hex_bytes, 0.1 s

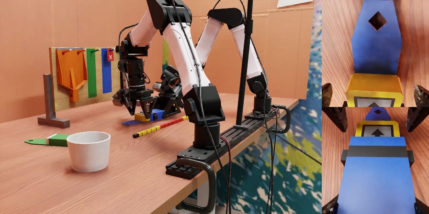R -7 259 1209, -59 57 -57, -70 1 72, 59. L -76 243 1141, 7 100 6, -70 1 71, 78. Camera 277, 0 19 98, 100 0 0

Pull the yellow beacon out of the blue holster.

800800800800800800D06801803829800800800336
